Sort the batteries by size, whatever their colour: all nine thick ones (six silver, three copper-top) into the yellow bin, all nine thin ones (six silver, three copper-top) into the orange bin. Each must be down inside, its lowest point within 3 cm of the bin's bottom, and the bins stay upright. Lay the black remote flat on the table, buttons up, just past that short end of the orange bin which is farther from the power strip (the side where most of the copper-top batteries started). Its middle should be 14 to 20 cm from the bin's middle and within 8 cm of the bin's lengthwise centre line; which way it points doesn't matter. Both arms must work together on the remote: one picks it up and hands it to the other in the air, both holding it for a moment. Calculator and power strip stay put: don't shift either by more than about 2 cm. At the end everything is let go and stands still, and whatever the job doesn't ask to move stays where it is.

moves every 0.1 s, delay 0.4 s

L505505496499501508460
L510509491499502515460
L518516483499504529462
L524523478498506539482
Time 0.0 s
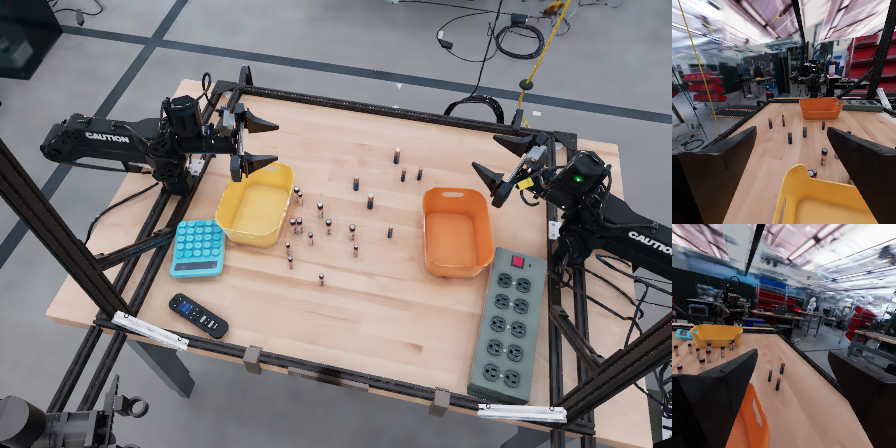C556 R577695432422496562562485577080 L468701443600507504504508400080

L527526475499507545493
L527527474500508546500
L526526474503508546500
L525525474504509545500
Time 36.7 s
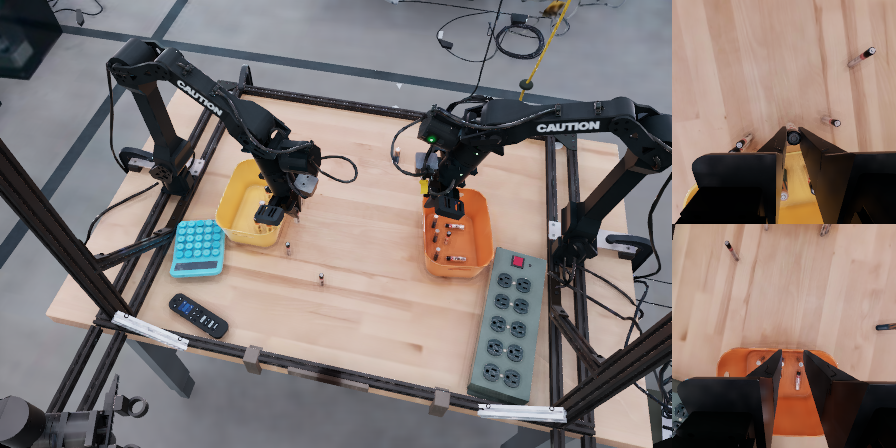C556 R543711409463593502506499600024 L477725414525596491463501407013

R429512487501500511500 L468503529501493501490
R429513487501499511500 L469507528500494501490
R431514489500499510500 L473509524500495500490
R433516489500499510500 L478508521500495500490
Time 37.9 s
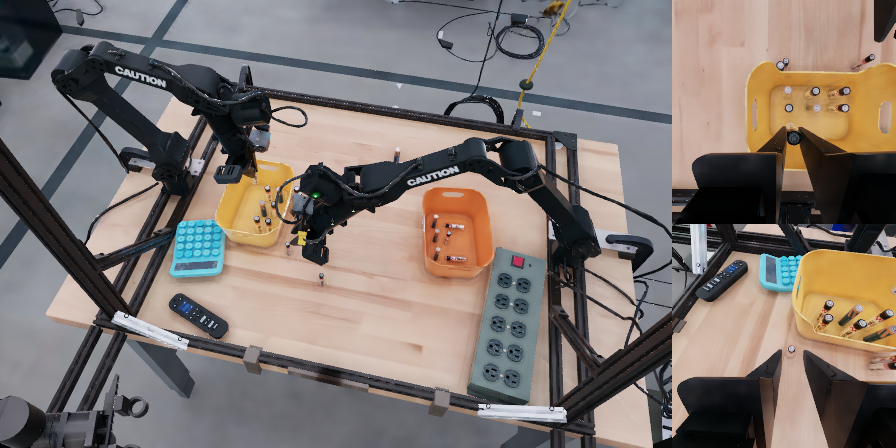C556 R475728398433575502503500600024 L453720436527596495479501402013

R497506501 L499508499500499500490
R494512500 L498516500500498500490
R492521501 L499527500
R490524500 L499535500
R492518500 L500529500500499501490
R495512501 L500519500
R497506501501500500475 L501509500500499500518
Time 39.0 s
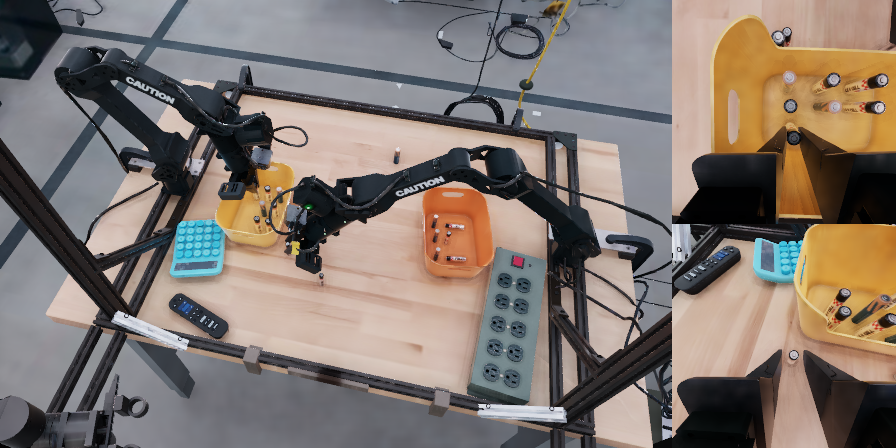C556 R472737398433575502503499600019 L452734436526596495481500402014

R513488501500500498491 L499457500
R533484503500500495491 L509465503500499499500
R549484505500501492491 L517478506
R560488507499501491491 L537490514500497498500
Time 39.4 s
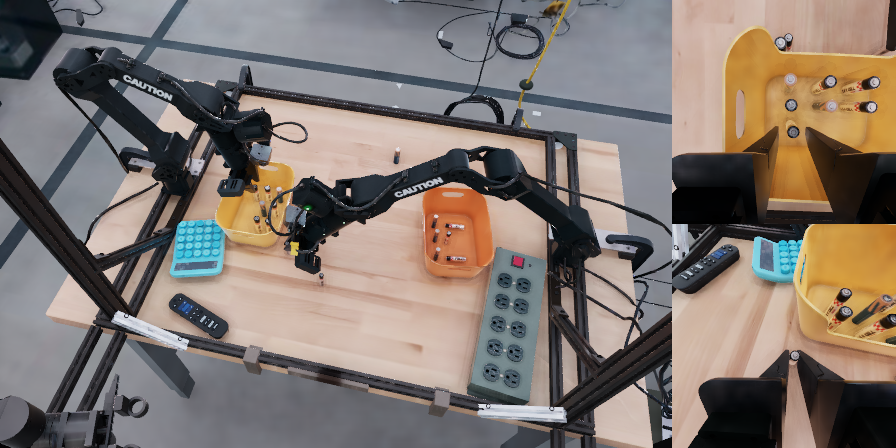C556 R472737398433575503503499600009 L452729436526596495482500402030

R564491506499501491491 L553494520500497497500
R566493507500501490491 L563498523500496497500
R566494507500501490491 L565499523500496497500
R566495507500501490491 L565501523500496497500
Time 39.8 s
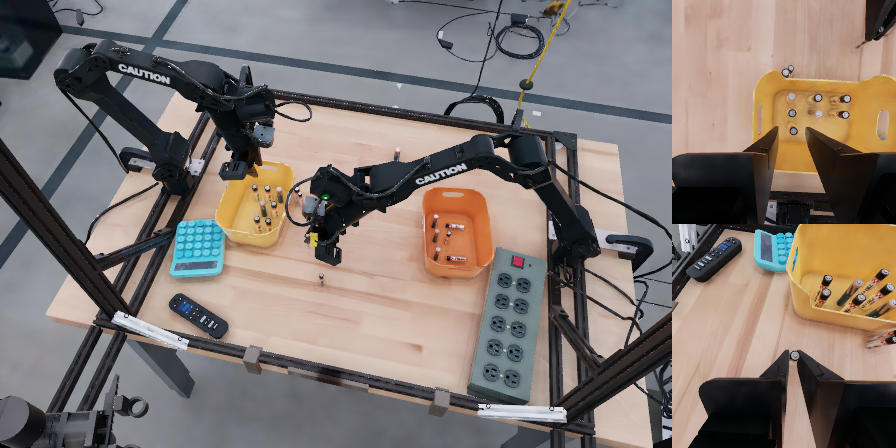C556 R486730400439579503504499600009 L457717438527596496483501401030

R566496507500501490491 L565501523500497497500
R566496506500501490491 L565502523500497497500
R566496506499501490491 L565503523499496496500
R567497506499501490491 L565504524500496497500
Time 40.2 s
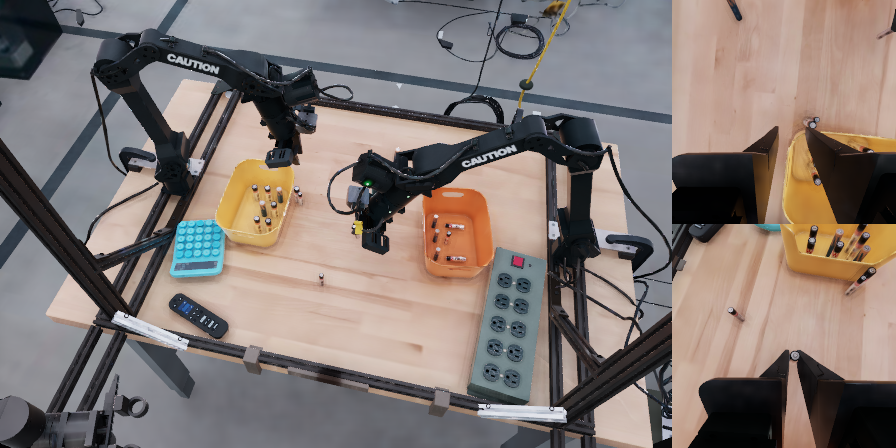C556 R512726402450587503505499600009 L481717446530595497488501401030

R567498507499501490491 L565504523500496497500
R564498506500500491491 L562507522500496497500
R561498506500500491491 L559509521500496497500
R546499505500501493491 L543511515500497498500
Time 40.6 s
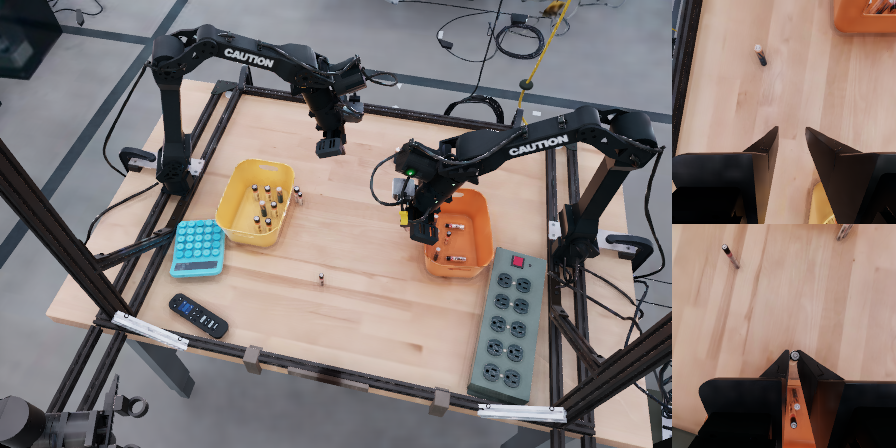C556 R539723404462593503507499600009 L507719456534594498493501400030

R532499503499501495491 L527512510
R515500501 L512508505
R505500500 L504503502
hold
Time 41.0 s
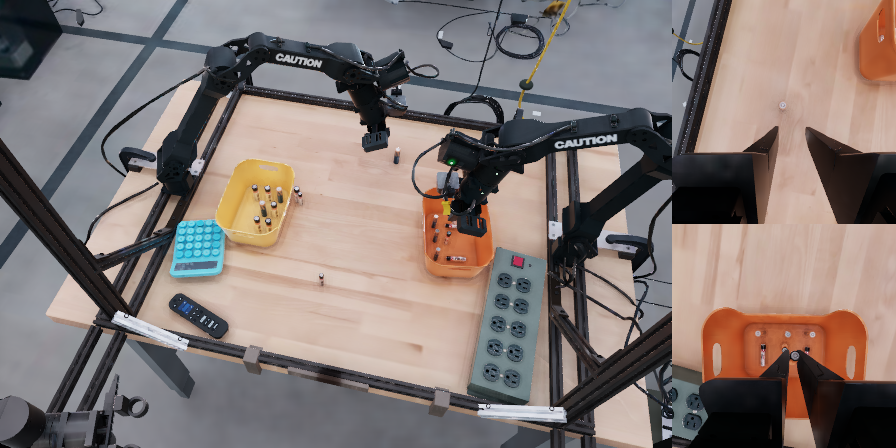C556 R563721407474596503507499600009 L531722464538593500498501400030

hold
hold
hold
R500508500 L502506500
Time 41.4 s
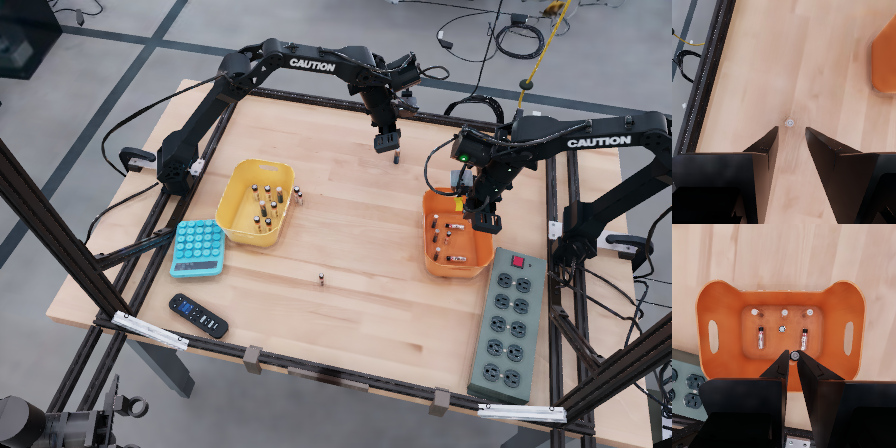C556 R569721407477597502508499600009 L536725465538593500498501400030

R500516500 L504512501
R499529500 L506521501
R499537500 L506525501
R500530500 L505520500
R500519500 L503513500
R499509500500500500514 L502506500500500499470
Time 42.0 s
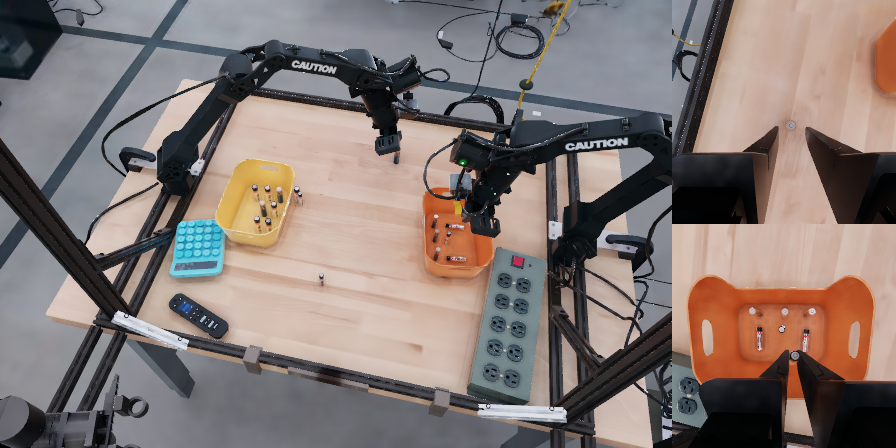C556 R569725407476597502508499600009 L537728465538592500498501400030

R500505500500500500514 L501503500500500499471
R499493500500500500512 L500502500500500500483
R499484500 L500500500500499500488
R489468502501503503500 L497491499500500500488
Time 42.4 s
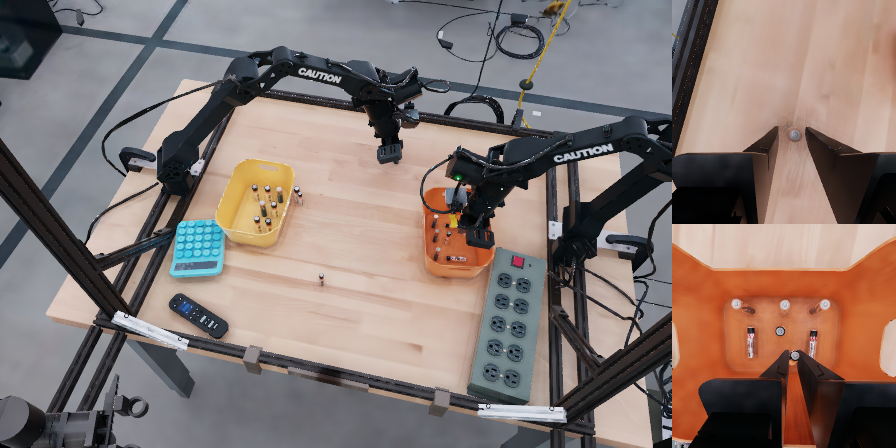C556 R569735407476597502508499600010 L538735466538592500498501400024

R481458504501505505500 L493481497500500500488
R464460508501510510500 L475472489500501501490
R452469511501514512500 L459467481500502501490
R443482512502516514500 L446473475500503502490
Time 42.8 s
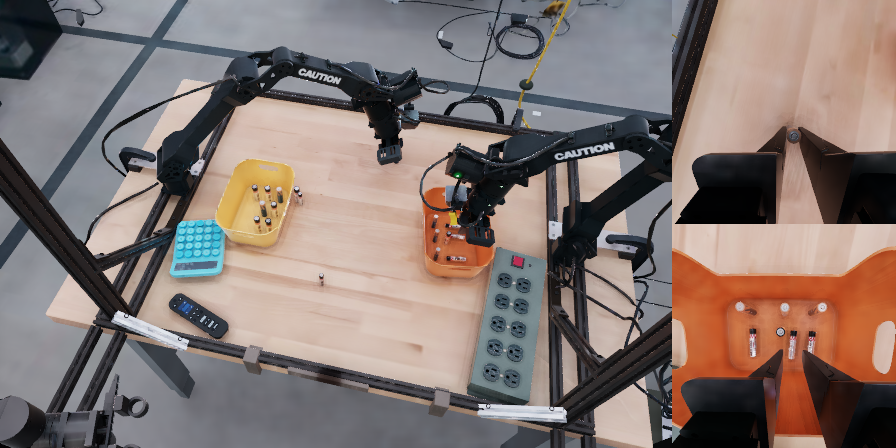C556 R568731407476597502508500600022 L538735466539592500499501400013

R440489513503517514500 L441477473500503501490
R439497514504517514500 L438484471500503502490
R440501514505517514500 L438486471500504501490
R440505514506516514500 L438489471500504501490
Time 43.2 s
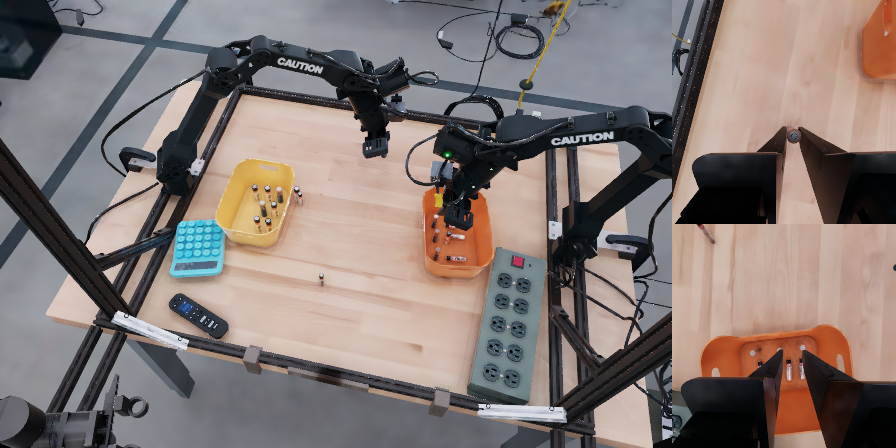C556 R553718411464593509523500597022 L527724460538593499496501400013

R440506514506516513500 L437490471500503501490
R441507514506517513500 L437492471500503501490
R441508514507517512500 L436494471499503502490
R441509515508516511500 L436496471500503502490
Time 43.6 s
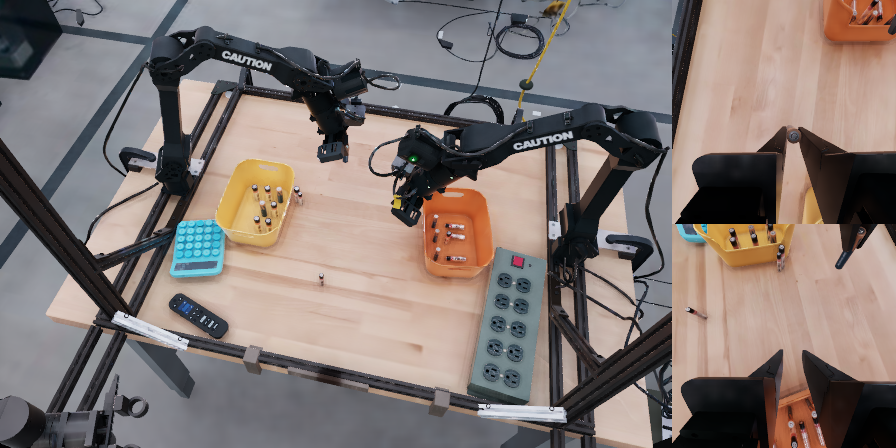C556 R528718416452584525545499589022 L502716449537593498491501400013

R442509515509516511500 L436498470500503502490
R446511515509515510500 L439506472500503501490
R450512515508514509500 L442513473500503501490
R465511512505510506500 L462520483
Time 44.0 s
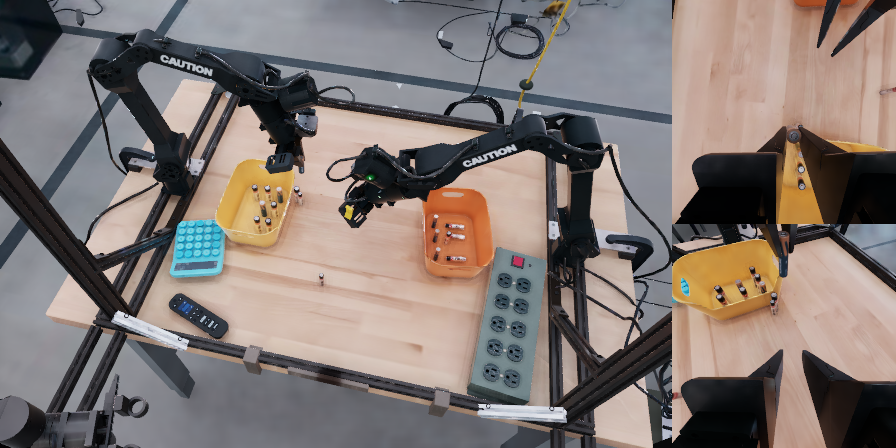C556 R504722422447571545564499577022 L477712437535594496486500401013

R479510509503506503500 L480522492
R491506503 L494513498
R496502501 L498504499
hold
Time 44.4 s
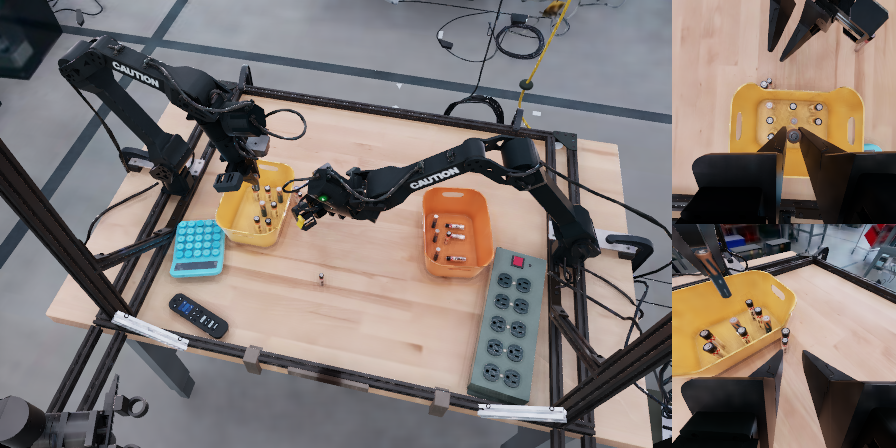C556 R484727428449558563577499563022 L454715426533594495482501402013

hold
hold
hold
R498507503 L500508500
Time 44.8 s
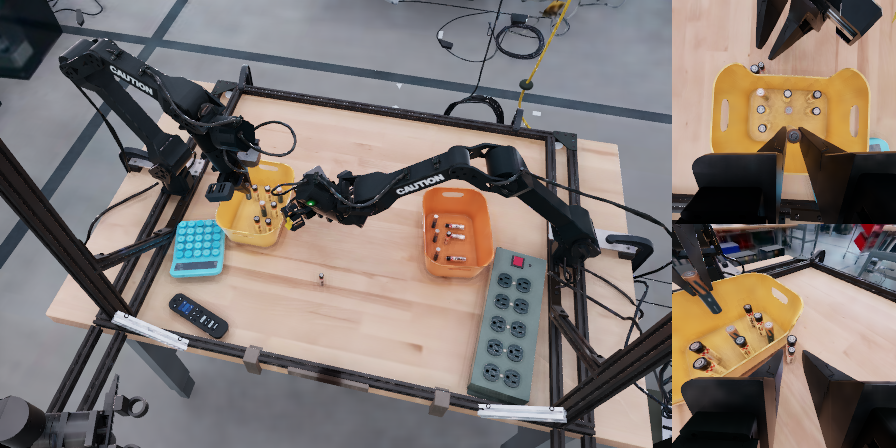C556 R480730430450556566580499561022 L450720425533594495482501402013

R497513505 L500516500
R496514506 L500528500
R496513506 L500535500
R496510504 L500530500
R497508503 L500519500
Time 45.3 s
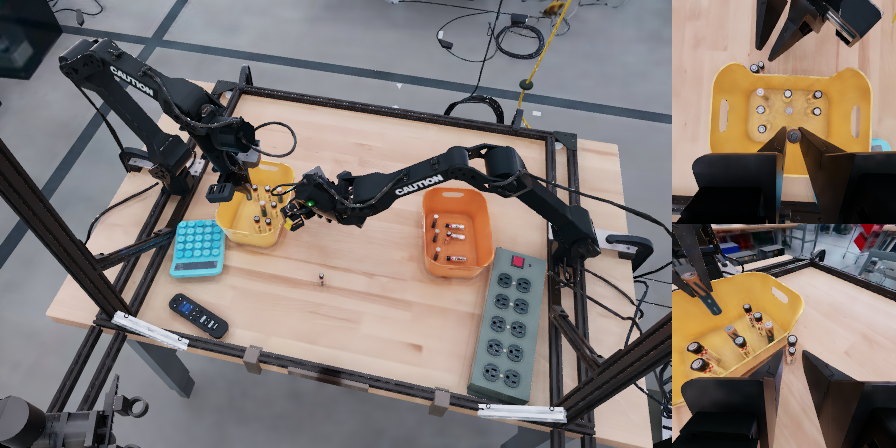C556 R480731431450556566580499560022 L451721425534594495482501402013

R499503502500501500478 L500509500500501500518
R499500501500501500478 L500505500500501500518
R499499500500500500488 L500498500500500500515
R500501500500500500491 L499493500
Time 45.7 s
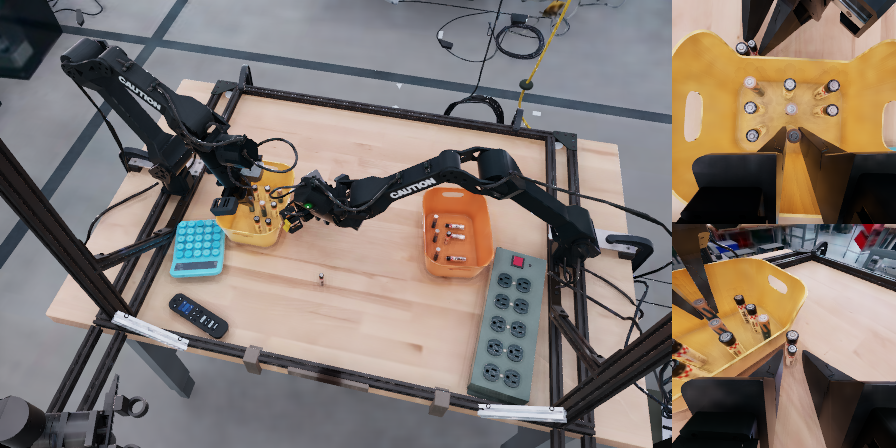C556 R478736433451556566580499560022 L451733425534594495483501402013

R502497497500500500491 L500484500
R503494495500500500491 L500478500500500501500
R503484496 L502470501
R502477498 L503465501500500502500
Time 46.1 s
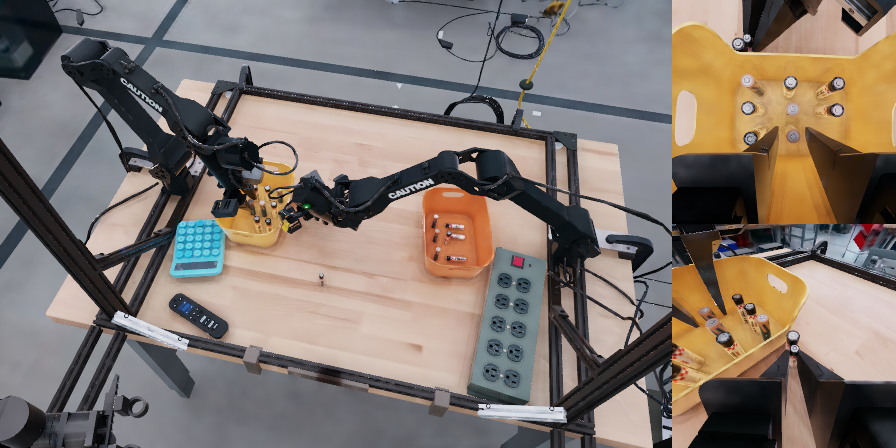C556 R478737433451556567580499560009 L451733425534594495482501402030

R511481496499498499491 L507462502500500504500
R520487492497494498491 L509462503501500506500
R540493486494489494491 L514466505502499509500
R554495481493484492491 L518470506502499511500
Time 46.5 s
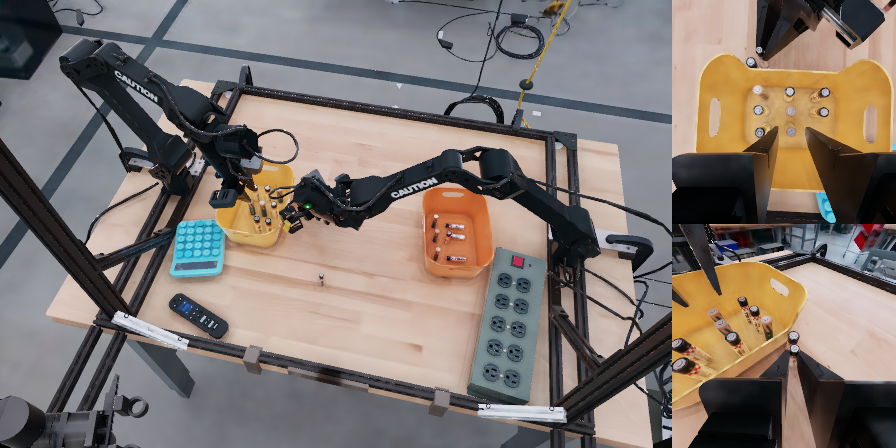C556 R479733431451557566580498560009 L451724425533594495482501402030

R563495478492482491491 L524479508502498514500
R566496477492482489491 L526487509502498516500
R566496477493481489491 L531499510503498519500
R566496477493481489491 L534506510503498520500
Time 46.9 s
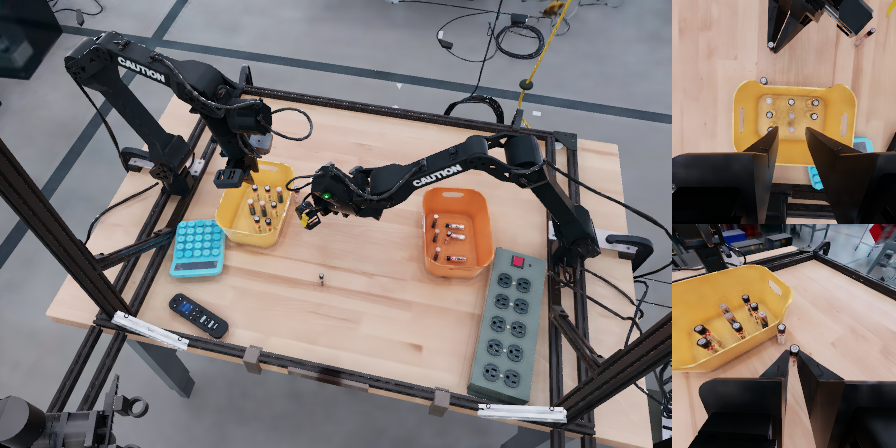C556 R490728427448563558573499568009 L456709427524597497483501401030

R567498476494481488491 L531515510502498519500
R567497476495482487491 L528520510502498518500
R567497476496481487491 L520528508502499514500
R568496477496481487491 L514532506501499511500
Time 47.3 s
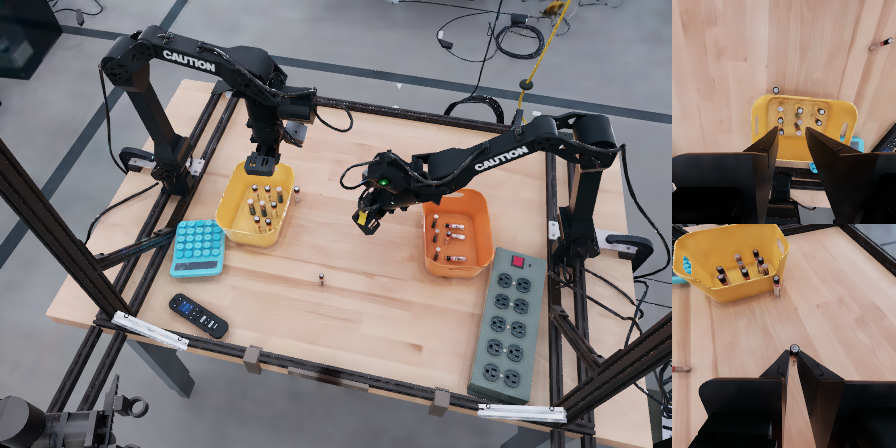C556 R513725419446575538557499582009 L466705430504600500486501401030

R563497478497483487491 L506530503501499507500
R557498480498484488491 L503526502500499503500
R546498484499487491491 L500519501
R537498488500490493491 L499513500
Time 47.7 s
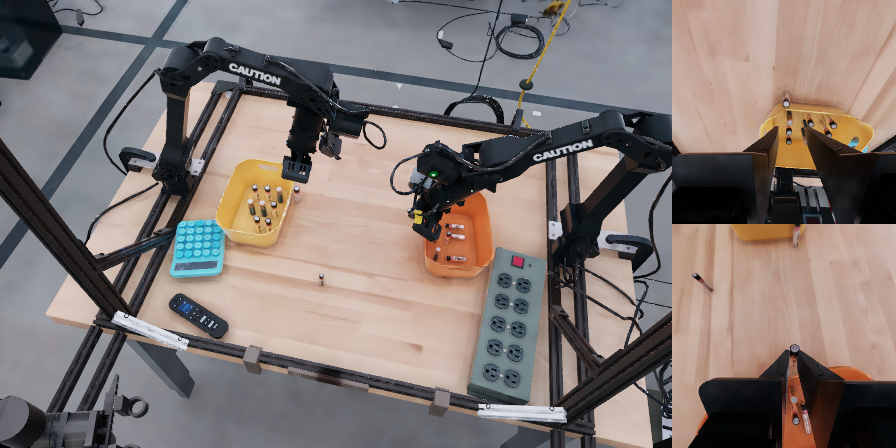C556 R544722408453587516531499595009 L477715434477597503488500401030

R520499493500495496491 L500506500
R507500498 L499502500
hold
hold
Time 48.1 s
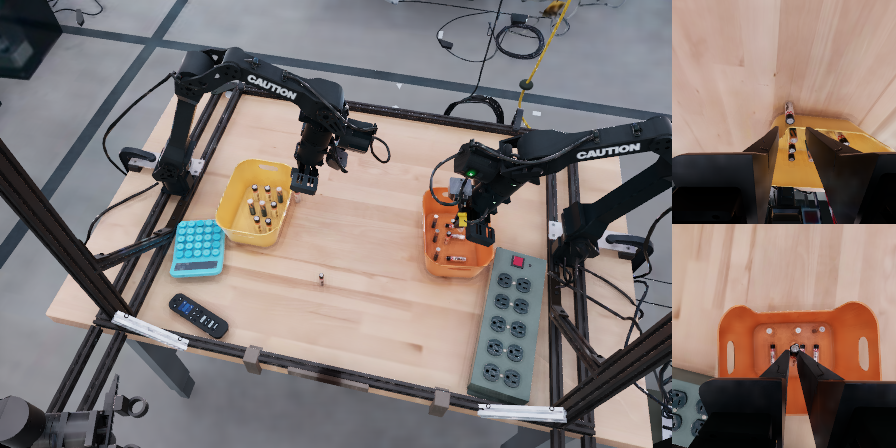C556 R565720401465593504510499599009 L479724435474597503489500401030

hold
R499507500 L499508500
R499516500 L497515500
R499528500 L497522500
R499536500 L497525500
R499529500 L498520500
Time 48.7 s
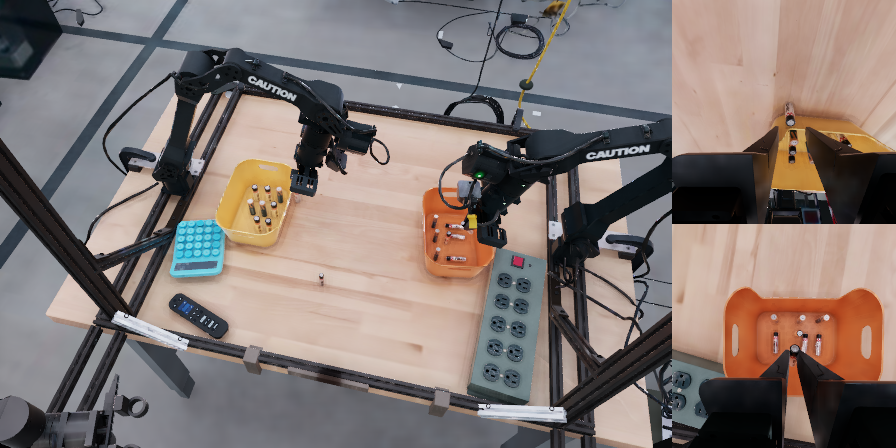C556 R568720400467594503508499600009 L478725435474596503489500401030

R499519500 L498513500
R499509500500500500518 L500506500500501500471
R500504500500500500518 L500503500500500501471
R500491500500500500514 L500501500501500500483
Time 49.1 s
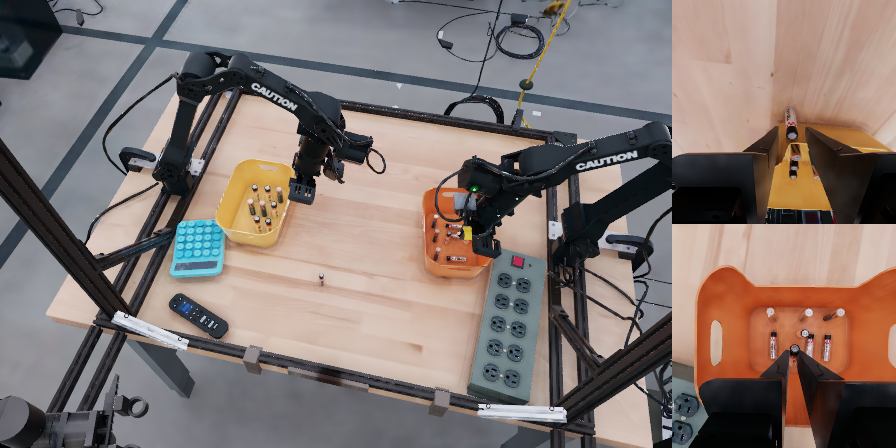C556 R568731400467594503507499600009 L477733435474596503489500401030

R498481499 L500500500500500500488
R483467495 L503497499500500500488
R470459491500500501500 L505494497500500500488
R452465485499499502500 L505484498
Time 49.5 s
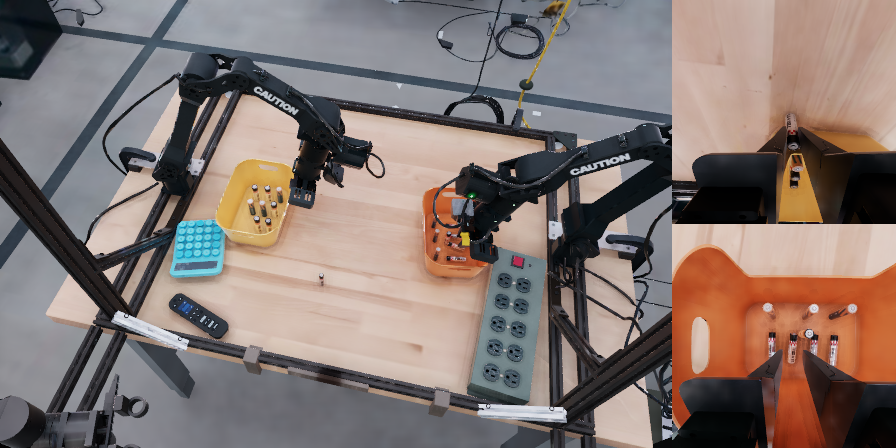C556 R568734400467594503507499600024 L477736435473596503489500401013

R443478482499499502500 L503476498
R436489481 L501464499
R435495481500500502500 L500456500
R435501480 L488463493500501499490
